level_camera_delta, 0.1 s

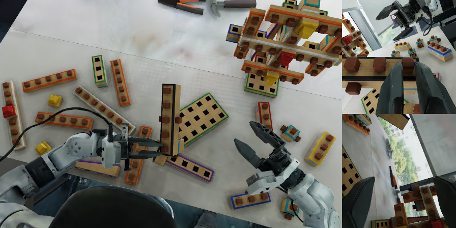R 160 513 163, -67 1 74, 26 -93 24, 66. L -28 539 139, 100 -6 -7, -4 45 -89, 13. Camera 687, 0 92 38, 100 0 0

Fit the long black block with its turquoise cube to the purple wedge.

R480499501510486485501 L506493495505507497487
